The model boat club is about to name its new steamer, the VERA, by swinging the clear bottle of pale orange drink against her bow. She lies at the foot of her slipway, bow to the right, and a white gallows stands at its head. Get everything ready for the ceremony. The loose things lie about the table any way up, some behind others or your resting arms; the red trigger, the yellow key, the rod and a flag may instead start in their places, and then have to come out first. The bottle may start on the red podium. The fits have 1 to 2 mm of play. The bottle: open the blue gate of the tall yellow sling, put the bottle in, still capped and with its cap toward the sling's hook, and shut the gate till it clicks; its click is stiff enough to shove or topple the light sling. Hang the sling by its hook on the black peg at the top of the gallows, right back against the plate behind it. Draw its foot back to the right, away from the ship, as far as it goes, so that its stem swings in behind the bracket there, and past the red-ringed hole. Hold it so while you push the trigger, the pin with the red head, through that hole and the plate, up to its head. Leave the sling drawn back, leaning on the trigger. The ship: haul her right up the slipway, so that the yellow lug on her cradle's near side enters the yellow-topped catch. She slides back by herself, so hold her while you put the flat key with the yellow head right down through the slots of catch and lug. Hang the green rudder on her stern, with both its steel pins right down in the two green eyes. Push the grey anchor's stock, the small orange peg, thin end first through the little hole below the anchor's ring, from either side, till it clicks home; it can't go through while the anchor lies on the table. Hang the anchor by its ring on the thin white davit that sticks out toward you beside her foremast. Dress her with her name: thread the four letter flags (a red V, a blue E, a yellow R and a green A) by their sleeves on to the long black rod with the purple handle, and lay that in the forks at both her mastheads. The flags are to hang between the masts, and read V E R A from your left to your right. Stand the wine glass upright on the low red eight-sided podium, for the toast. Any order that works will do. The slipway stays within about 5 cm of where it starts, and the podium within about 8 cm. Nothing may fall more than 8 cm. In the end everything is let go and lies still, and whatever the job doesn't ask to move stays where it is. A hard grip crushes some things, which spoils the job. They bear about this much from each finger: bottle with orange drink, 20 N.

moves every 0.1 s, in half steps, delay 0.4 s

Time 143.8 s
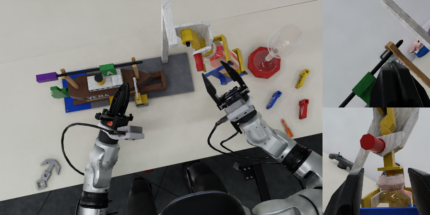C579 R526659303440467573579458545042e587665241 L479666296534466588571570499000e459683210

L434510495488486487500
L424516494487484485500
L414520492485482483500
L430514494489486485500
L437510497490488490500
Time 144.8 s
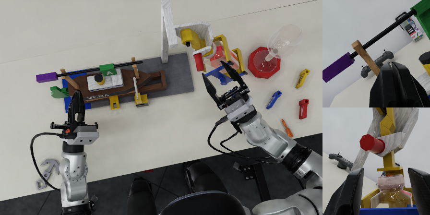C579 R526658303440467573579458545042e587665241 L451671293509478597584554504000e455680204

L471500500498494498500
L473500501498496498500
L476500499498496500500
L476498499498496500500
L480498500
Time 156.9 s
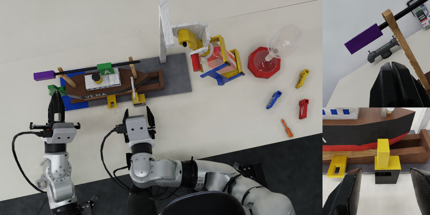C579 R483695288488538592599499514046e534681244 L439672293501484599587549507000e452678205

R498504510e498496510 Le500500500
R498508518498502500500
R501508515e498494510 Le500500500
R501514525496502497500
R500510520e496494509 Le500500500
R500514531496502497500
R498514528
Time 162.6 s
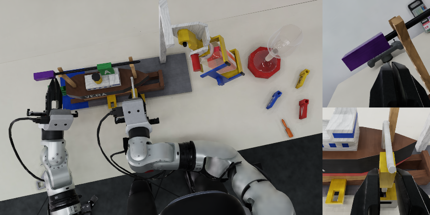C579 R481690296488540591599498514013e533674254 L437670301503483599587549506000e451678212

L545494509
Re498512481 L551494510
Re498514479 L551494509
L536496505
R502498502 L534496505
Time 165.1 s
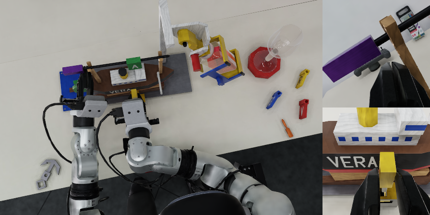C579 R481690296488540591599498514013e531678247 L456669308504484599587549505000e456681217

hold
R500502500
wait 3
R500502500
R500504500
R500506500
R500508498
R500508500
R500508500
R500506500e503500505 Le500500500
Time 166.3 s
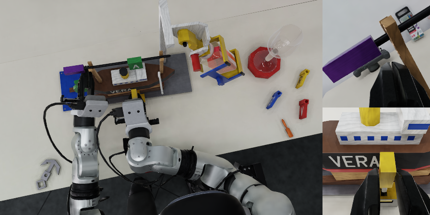C579 R481690296488540591599498514013e531678247 L456669308504484599587549504000e456681217

R500506500
R500510500
R502508500e504500503 Le498500500
R502512502
R502518502
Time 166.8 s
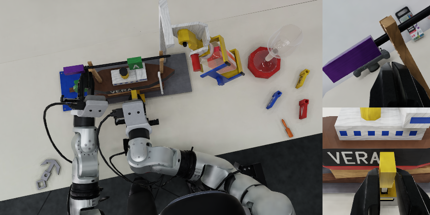C579 R481692295487540591599499515013e532679247 L456669308504484599587549504000e456681217

R502514502e504502501 Le500500500
R502514500
R502514500
R502514500
R502510502e502500502 Le500500500
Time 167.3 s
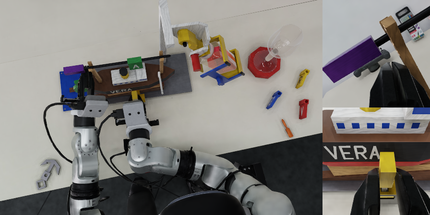C579 R481694296488540591599498514013e532679247 L456669308504484599587549505000e456681217

R502512502
R502516502
R502514502
R502510500
hold
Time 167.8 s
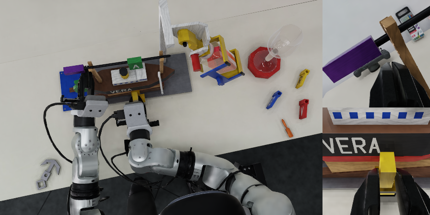C579 R481696295487540591599498514013e532679247 L456669308504484599587549505000e456681217

hold
hold
hold
R500502500500500498514
R500502500500500500514
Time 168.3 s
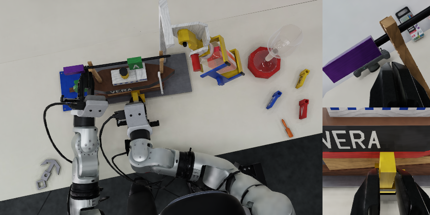C579 R481698296487540591599499514013e532679247 L456669308504484599587549504000e456681217

R500502500500500500511
hold
hold
hold
hold
R501490494 L496500499
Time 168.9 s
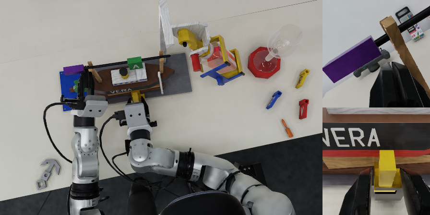C579 R481699296488540591599498514025e533679247 L456669308504484599587549504000e456681217

R503480486 L492500498
R503470476 L484502497
R504468468 L476504497
R520470471493496503512 L479508481
R535474479489492506512 L485510466
R556478485482488510507 L490508457
R566480489478486516500e564522485 L492500460
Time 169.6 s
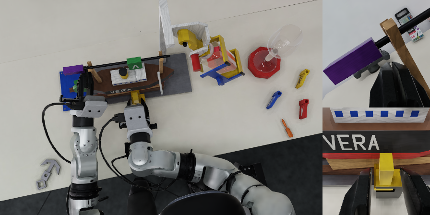C579 R482695293487539591599499514025e534680246 L456669308506483598587549504000e456681216

R555484493483490513500e550520478 L492500470
R556484495485490513500 L486506469495500497540
R566488497488490510500 L479514463491502494540
R579494492483488511500 L474520458487504493534
R547490491490490510500 L479512471493502494515
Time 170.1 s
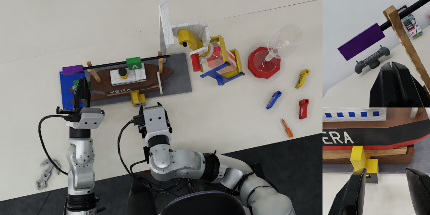C579 R492691289481548586598505519037e544683246 L454671301506484599587549503000e455681210

R549492492492492509500e545500479 L472514466489504494500
R559500492492494509500e557496471 L464524456481506492500
R581504492491494506500 L456532446475506491500
R552496494495494505500 L467518463485504493500
R549498492497494505500 L465520462485504493500
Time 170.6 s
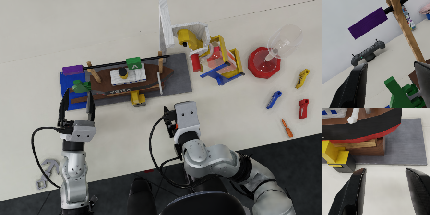C579 R506690289472554579596514524037e558684242 L452673294509490599588547497045e453679202

R559504490497496504500 L458528455481504492500
R580510488496496501500 L450536445475504491500
R550498496 L461522461483502492500
R552498496 L457522459481502494500
R561504492502498500500 L452530447477504493500
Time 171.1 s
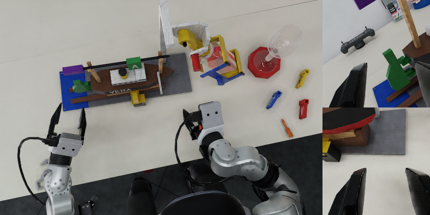C579 R520692287468558575595518526037e571682236 L446678284516503599590541484046e451675195

R573508491 L447536442475504493500
R573502495505498497500 L445534440475502493500
R575502495505496497500 L444536435473502492500
R575506495505496495500 L443536437473500494500
R577506495507498493500 L445534438473500494500
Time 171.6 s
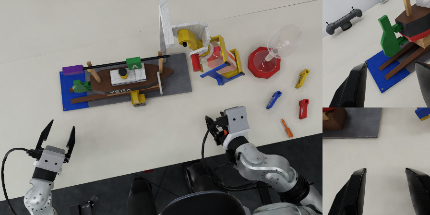C579 R535695283467561572594519528037e584674224 L439685274523518596590533472046e448669190

R581508492506498491500 L448534436473500494500
R588510491506496489500e515444458 L449536432473498494500
R562504498506496491500e510458480 L461524453480496496500
R562502496506498491500 L463524452480496496500
R570506488504496491500 L460528445476496495500
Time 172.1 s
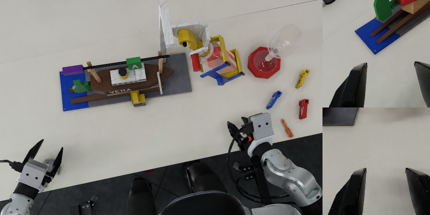C579 R550698280465560572594518530037e590663212 L431692262530535589589522461046e446665188

R588514481502496488500 L454534433473496494500
R565506491504498491500 L465524450480494496500
R566506489504498491500 L470526447478494496500
R573508482502496488500 L472532439475496495500
R586514477501496486500 L467536432472494496500
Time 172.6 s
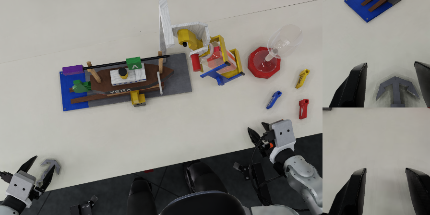C579 R564701277466561572593512534037e591655205 L425699252534548581589512455046e444663189

R569508484500496488500 L473528443478494498500
R562506484502498490500 L481518461486494499500
R556504485500498490500 L486508477492494500500
R556504485500498490500 L489504483494494501500
R548502487500498492500 L489502485494494501500
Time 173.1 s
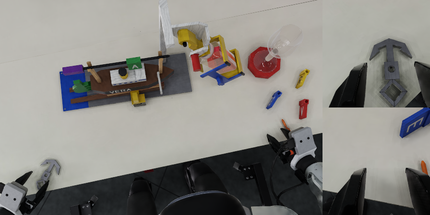C579 R577704273466561572592506538037e590653201 L420704242536558573589502454046e443662192

R543500488500500492500 L488502487496494501500
R537498491500500492500 L489502485496494501500
R534496493501500494500 L490502490
R534498493499502494500 L495500495e494486499
R534496495501502494500 L496498499e494486501
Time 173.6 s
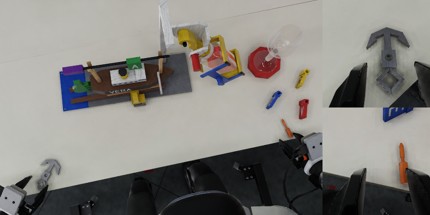C579 R585706270466562571591503541037e590653201 L420706240537560571589500454046e442662192

R532496494499502494500
R527496497501502494500
R523496497
R518494500
R517494497
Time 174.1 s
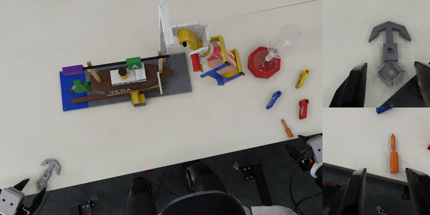C579 R589706268466563570590501543037e590653201 L418706238535562571590500456046e442660192

R516494499
R516494499
R515496499
R508496500
R504498501
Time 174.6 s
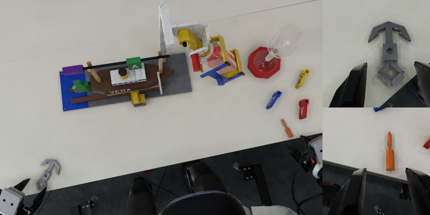C579 R590706268467563570590499543037e590653201 L418706238535561571590500456046e442660192

hold
hold
hold
R496508507 L505508507
R492516517 L507514514
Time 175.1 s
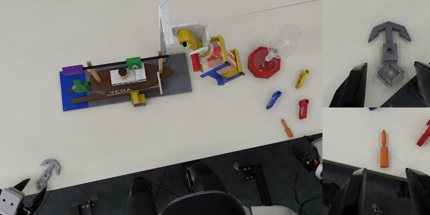C579 R592706268468563571591498542037e590653201 L418706238535561571590500456046e442660192

R489526524 L515526526498500500500
R487534524 L520536531
R490532518 L521532527
R491526513 L516526520496500499500
R495518505 L512516511
R495512503 L509512508
R498508500 L505506505
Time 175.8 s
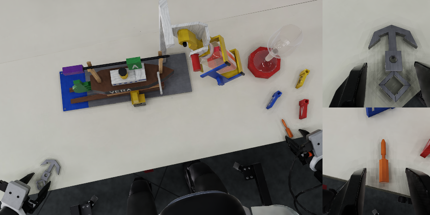C579 R590709273468562572591498542037e591656204 L420710242534562571590500457046e442662193

R498506500 L505504503
R498504500498500500463 L504504501500500500460
R498504500498500500463 L504504501500500500460
R498502500498500500477 L502502502500500500469
R496502501500498500491 L502502500500500500483
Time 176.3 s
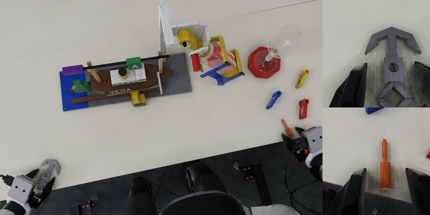C579 R589711275468563571591499542037e591658206 L421712244533563570590500457046e442663194

R496502501500500500491 L502502500500500500483
R498500500500500500491 L502500500500500500483
hold
hold
hold
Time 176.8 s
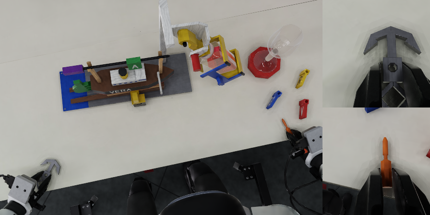C579 R589712275468563571591499542009e591658206 L422712245533563570590500457018e442663194

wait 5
R500486500 L500486500
R500472500 L500470500
R497458504 L499456504
R496450511 L497448514
R496464509 L497462514
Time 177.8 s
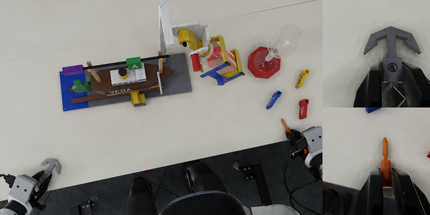C579 R589712274469564570591499542009e591658206 L422712244534563570590500457018e442662193

R498480510 L498478512
R498490508 L496488509
R499494506 L497492505
R499494506 L497492505
R499494506 L497492505
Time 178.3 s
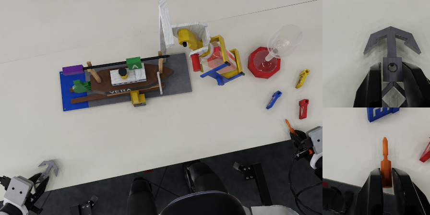C579 R589705274469565570591499542009e592653204 L422706244534564569590499457018e442658190

R499496506 L497494504
R499496504 L498496502
hold
hold
hold
